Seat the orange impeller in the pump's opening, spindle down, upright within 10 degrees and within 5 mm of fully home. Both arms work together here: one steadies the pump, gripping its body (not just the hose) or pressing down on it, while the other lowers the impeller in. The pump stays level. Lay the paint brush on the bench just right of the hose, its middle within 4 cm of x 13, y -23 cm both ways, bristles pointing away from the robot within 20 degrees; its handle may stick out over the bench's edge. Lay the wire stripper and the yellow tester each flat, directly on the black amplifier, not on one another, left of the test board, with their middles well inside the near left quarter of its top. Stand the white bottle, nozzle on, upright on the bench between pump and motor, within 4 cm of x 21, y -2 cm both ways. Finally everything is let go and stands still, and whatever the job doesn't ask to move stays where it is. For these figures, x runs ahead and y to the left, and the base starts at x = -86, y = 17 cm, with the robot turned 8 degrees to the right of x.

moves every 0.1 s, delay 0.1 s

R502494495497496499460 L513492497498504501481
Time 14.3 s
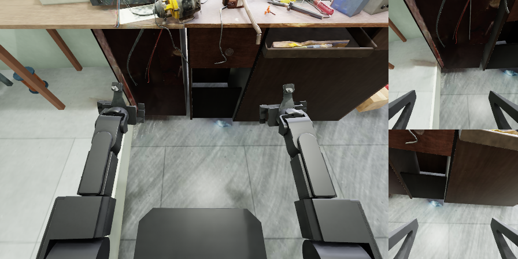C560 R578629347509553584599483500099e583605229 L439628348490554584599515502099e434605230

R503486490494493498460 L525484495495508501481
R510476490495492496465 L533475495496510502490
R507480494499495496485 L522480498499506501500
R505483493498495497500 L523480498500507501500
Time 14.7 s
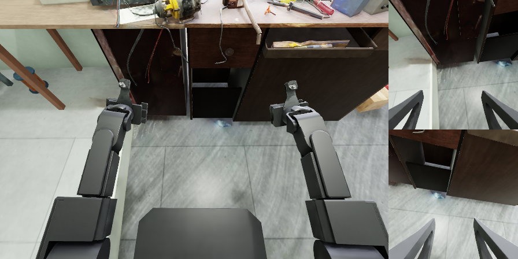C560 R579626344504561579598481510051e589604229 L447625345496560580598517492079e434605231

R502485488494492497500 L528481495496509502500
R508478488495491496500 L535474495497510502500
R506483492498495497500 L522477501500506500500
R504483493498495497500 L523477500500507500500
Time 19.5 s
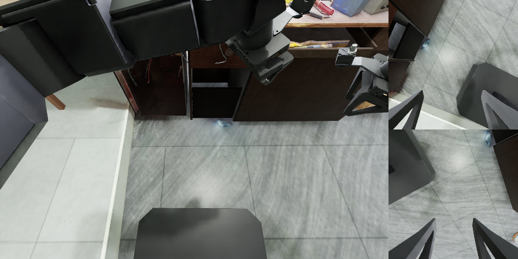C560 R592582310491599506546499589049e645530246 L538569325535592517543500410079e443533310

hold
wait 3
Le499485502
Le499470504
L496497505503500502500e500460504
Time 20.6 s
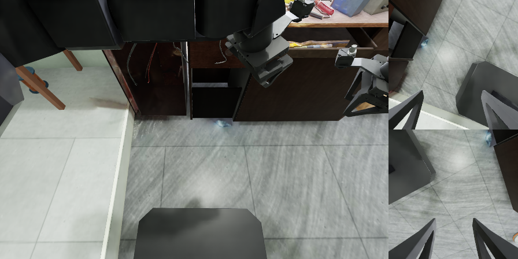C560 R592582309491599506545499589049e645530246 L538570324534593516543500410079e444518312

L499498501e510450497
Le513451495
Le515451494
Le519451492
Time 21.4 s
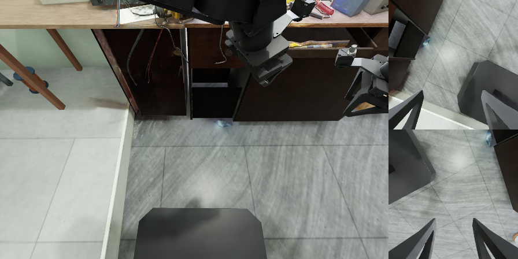C560 R592582309491599506545499589049e645530246 L537569324533593517542501409079e451493309

hold
L500497502
hold
hold
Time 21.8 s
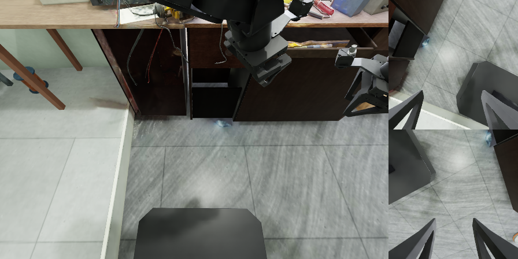C560 R592582309491599506545499589049e645530246 L537569325534593517543500410079e452491309

hold
B505499500
B510499501
B515499501
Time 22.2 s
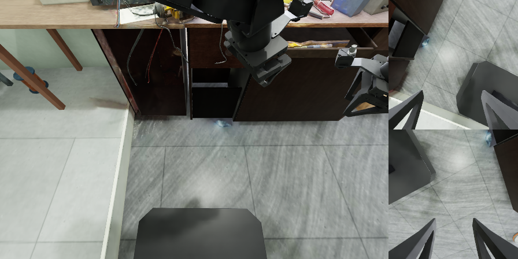C560 R592582310491599506545499589049e645530247 L537570325534593516543500410079e452491309

B519498502
B520498502
B520497502
B520497503
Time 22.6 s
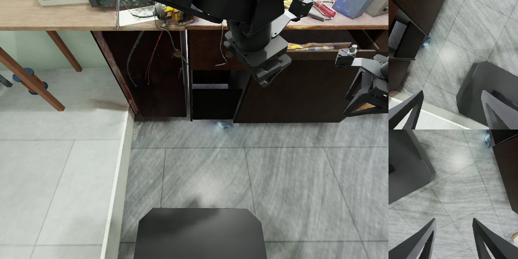C561 R588582312491599506546499589049e641530248 L534570327534593516543500410079e448490312

B520497503
B520497503
B520497502
B520497502
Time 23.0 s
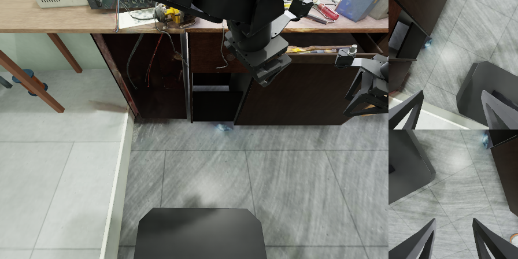C561 R589583311491599506546499589049e642531248 L535571327534593516543500410079e450491312

B520497502
B520497503
B520497503
B520497503
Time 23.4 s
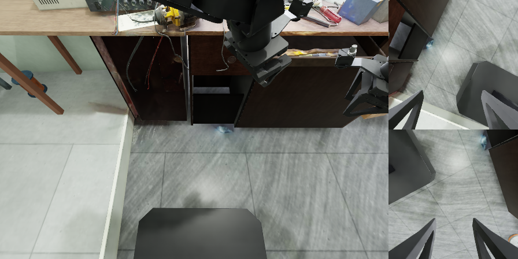C560 R587583313491599506546499589049e640531249 L532571328534593516543500410079e447492312

B520497502
B520497502
B519497503
B519497503
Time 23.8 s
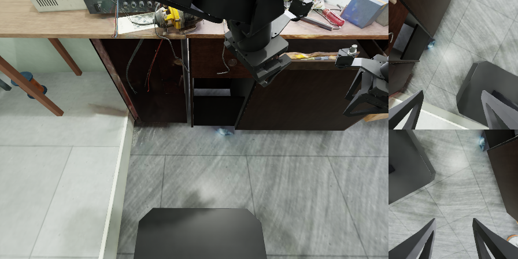C560 R589582311491599506546499589049e643531248 L535570327534593516543500410079e450491311

B519497503
B520497503
B520497502
B520497502
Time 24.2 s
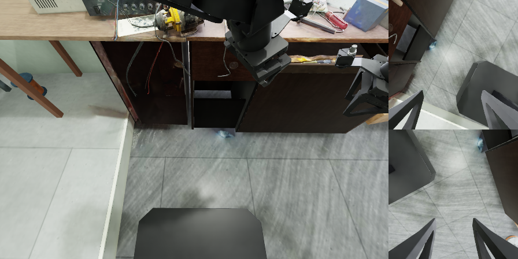C560 R589579311491599506546499589049e643527248 L534567327534593516543500410079e449488311

B520497502
B520497502
B520497503
B520497503
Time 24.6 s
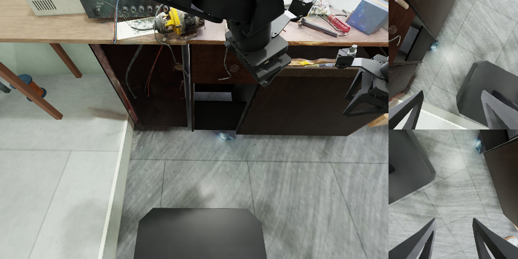C560 R590581312491599506546499589049e643530249 L535569328534593516543500410079e450490312

B520497503
B520497503
B520497503
B520497502
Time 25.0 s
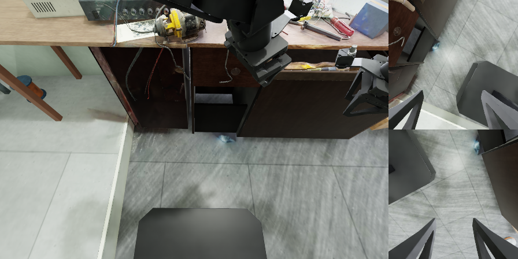C560 R590582314491599506545499589049e643530251 L535569329534593517544500410079e450490313

B520497502
B519497502
B519497503
B519497503
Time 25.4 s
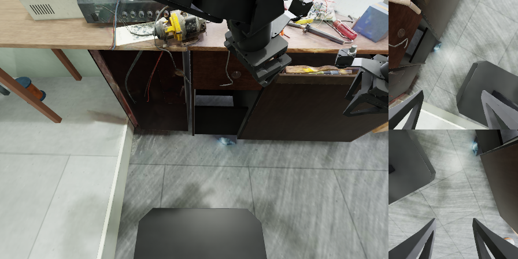C561 R592585315491599506546499589049e645534251 L538573330534593516543500410079e453494315

B520497503
B520497503
B520497502
B520497502
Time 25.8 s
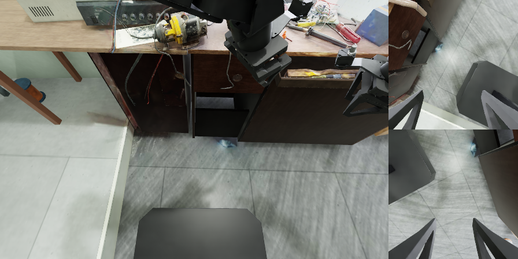C560 R587583313491599506546499589049e641531250 L533571328534593516543500410079e447492313

B520497502
B520497503
B520497503
B520497503
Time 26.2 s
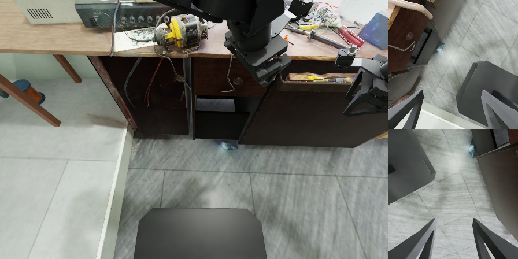C559 R590580316491599505544499590049e644529253 L534568330534593517545500411079e450489312

B520497503
B520497502
B520497502
B519497503
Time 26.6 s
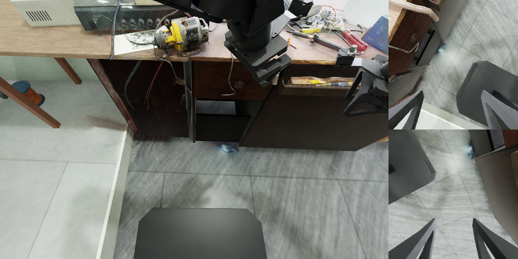C560 R586582310491599506546499589049e639530247 L532570326534593516543500410079e446491311

B519497503
B519497503
B520497503
B520497502
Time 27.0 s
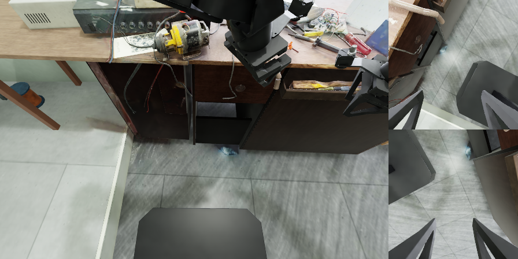C560 R591582313491599506546499589049e645530250 L537570329534593516543500410079e451491313

B520497502
B520497502
B520497503
B520497503
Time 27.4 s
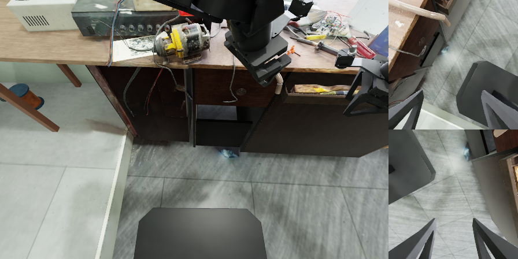C560 R590582312491599505545499590049e644530249 L535570326534593517544500410079e451491309

B520497502
B520497502
B520497502
B519497503
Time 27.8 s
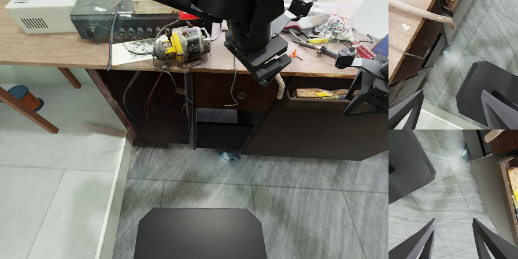C561 R590578313491599506545499589049e644526250 L535566328534593517544500410079e450487312

B519497503
B519497503
B520497503
B520497502
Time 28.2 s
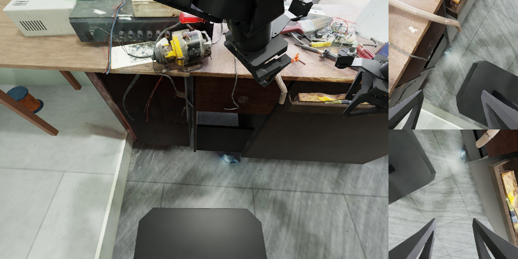C561 R588581311491599506546499589049e641529247 L533569326534593516543500410079e448490311

B520497502
B520497502
B520497503
B520497503
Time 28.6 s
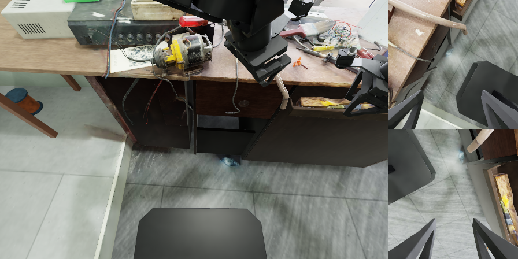C560 R594581312491599505545499589049e647530249 L539569327534593517544500410079e454490310

B520497503
B520497502
B520497502
B519497502
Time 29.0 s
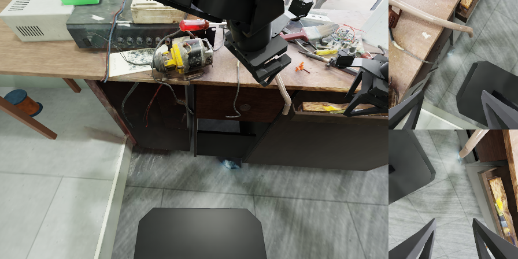C561 R591587311491599506546499589049e644535247 L537574326534593516543500410079e451495311

B519497503
B519497503
B520497503
B520497503
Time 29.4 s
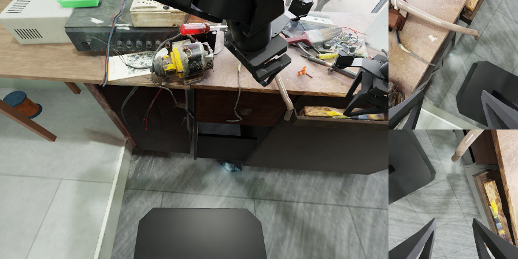C560 R589580310491599506546499589049e642528247 L535568326534593516543500410079e449488310

B520497502
B520497502
B520497502
B520497502
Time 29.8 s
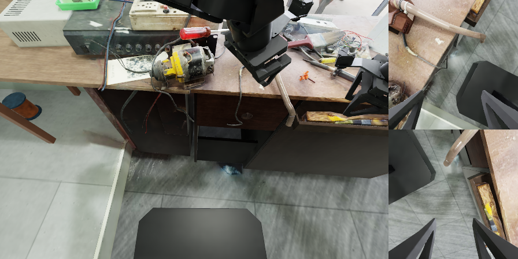C560 R588581312491599506546499589049e640529249 L533568328534593516543500410079e448489313

B520497503
B520497503
B519497503
B519497503
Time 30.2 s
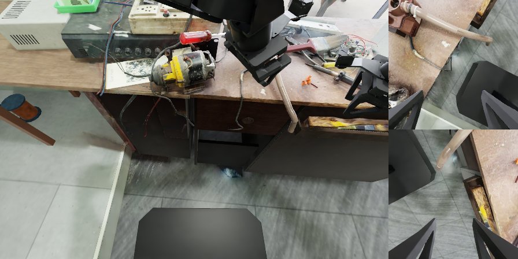C561 R590582311491599506545499589049e644531248 L535570326534593517544500410079e450491310

B519497502
B520497502
B520497502
B520497503
